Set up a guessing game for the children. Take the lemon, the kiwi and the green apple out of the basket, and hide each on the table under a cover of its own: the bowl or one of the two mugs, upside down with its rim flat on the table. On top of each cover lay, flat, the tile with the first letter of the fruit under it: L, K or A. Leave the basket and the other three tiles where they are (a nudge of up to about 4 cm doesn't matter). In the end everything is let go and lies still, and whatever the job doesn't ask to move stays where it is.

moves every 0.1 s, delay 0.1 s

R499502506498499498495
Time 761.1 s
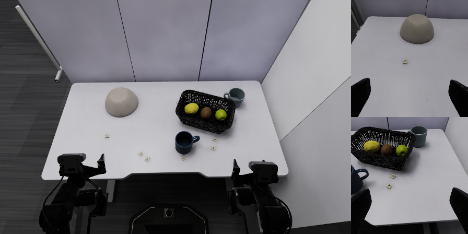C558 R568676311501547589600502498100 L417680317492552585600505506100

R498505513496497497495
R496510527492494493492
R494513539489492490494
R490517553486488486492
R489520562483486484494
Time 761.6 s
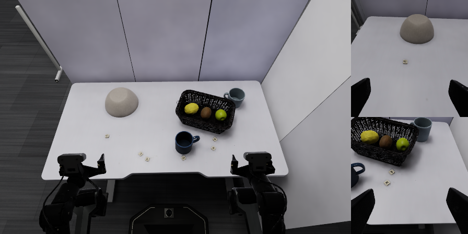C558 R566681322499559581600494506088 L417680317492552585600505506100

R488522568482485482492
R488522572483485481494
R490519574484485481493
R489520573483483482495
R489520572482483481500
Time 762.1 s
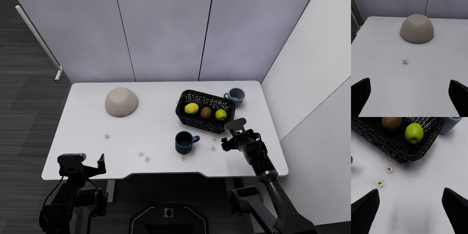C558 R562692346500580561593479529078 L417680317492552585600505506100

R490522571482483481500
R490524569481483480500
R491523566480483480500
R493521557481485482500
R494519548483487484500
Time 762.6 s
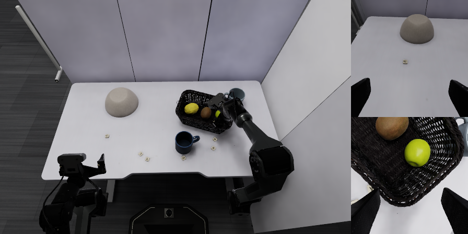C558 R557703379511593534576470558077 L417680317492552585600505506100

R496514534487490488500
R498510524490492491500
R500506512494495494500
R501503505497497496500
R501501501498499497500
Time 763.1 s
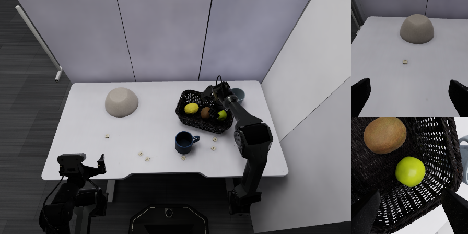C558 R556708388518596523567471568077 L417680317492552585600505506100

hold
hold
hold
hold
hold
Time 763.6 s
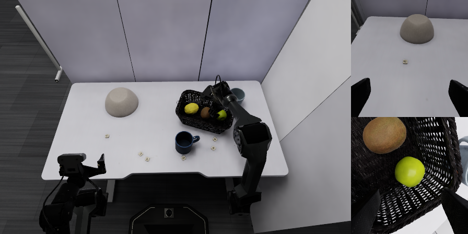C558 R556708388519595523566470569077 L417680317492552585600505506100

hold
hold
R502504501499498501500
R504508502498496501500
R506516504496494501500
R508523506495493502500
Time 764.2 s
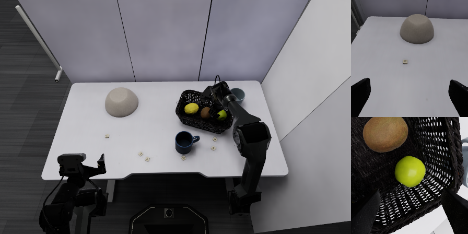C558 R557710388519596521563472573077 L417680317492552585600505506100

R509530508496494503500
R508533510497495503500
R507534510499498503500
R506535508
R505530507
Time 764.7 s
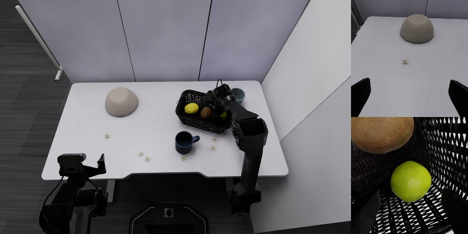C558 R560723391516597517558477578077 L417680317492552585600505506100

R504525506
R503516504
R503510502
R503506501
R503504501
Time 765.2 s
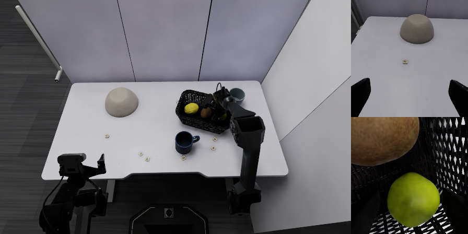C558 R561729392515597517558477578077 L417680317492552585600505506100

R503503500
R503503500
R503502500501501501495
R503502500501501501495
R503502500501501500492
R501500500501501500492
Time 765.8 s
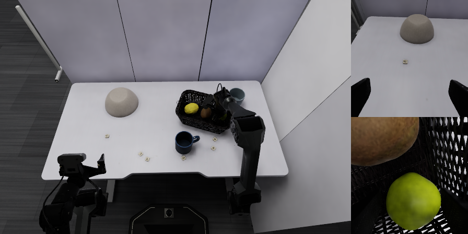C558 R561730392515597517558477578072 L417680317492552585600505506100

R500499500500500500492
R500499500500500500492
R500499500500500500492
R500499500500500500492
R500499500500500500495
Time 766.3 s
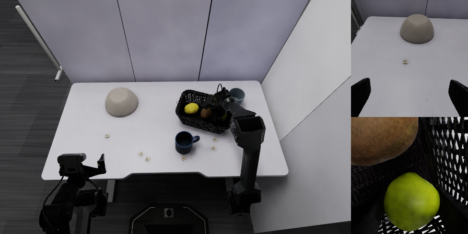C558 R561730392515597517559477578061 L417680317492552585600505506100

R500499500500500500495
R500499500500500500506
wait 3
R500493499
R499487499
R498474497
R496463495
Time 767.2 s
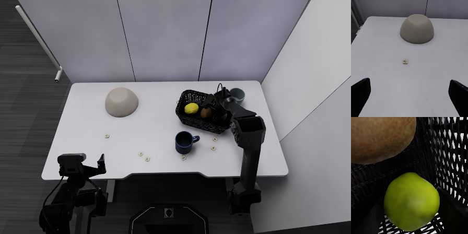C558 R562728392515597518559477577061 L417680317492552585600505506100

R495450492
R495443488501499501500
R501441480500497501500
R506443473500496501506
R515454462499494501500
